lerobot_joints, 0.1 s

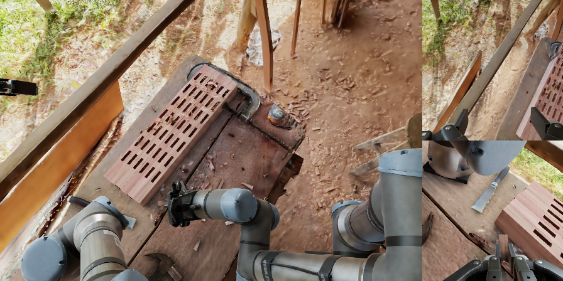R joints -4 -102 -138 12 87 -21, 183 127 110, 10 65 -75, 95 17 27, 14. L joints -44 -54 -111 -86 71 41, 371 467 413, 45 -1 -89, 2 -100 2, 88. Camera 41 0 1004, 37 1 -93, 7 -100 2
{"right_j1.pos": -3.8, "right_j2.pos": -102.4, "right_j3.pos": -137.9, "right_j4.pos": 11.5, "right_j5.pos": 87.0, "right_j6.pos": -21.4, "right_grip.pos": 16, "left_j1.pos": -43.7, "left_j2.pos": -53.9, "left_j3.pos": -110.8, "left_j4.pos": -86.4, "left_j5.pos": 70.7, "left_j6.pos": 41.4, "left_grip.pos": 100}

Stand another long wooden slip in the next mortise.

{"right_j1.pos": -8.2, "right_j2.pos": -100.5, "right_j3.pos": -131.7, "right_j4.pos": 2.4, "right_j5.pos": 89.3, "right_j6.pos": -33.5, "right_grip.pos": 1, "left_j1.pos": -43.7, "left_j2.pos": -53.9, "left_j3.pos": -110.8, "left_j4.pos": -86.4, "left_j5.pos": 70.7, "left_j6.pos": 41.4, "left_grip.pos": 100}
